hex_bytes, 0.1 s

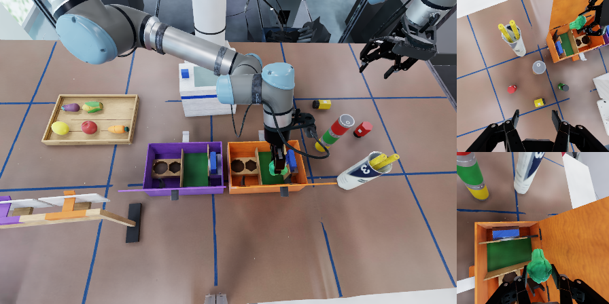R 190 639 260, 17 90 -40, -3 -40 -92, 54. L 487 477 518, 0 100 -1, -96 0 30, 75. Camera 793, 4 90 43, 100 -5 0

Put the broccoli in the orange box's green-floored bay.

7FB7E08448038057F8D8180080080080080080024D
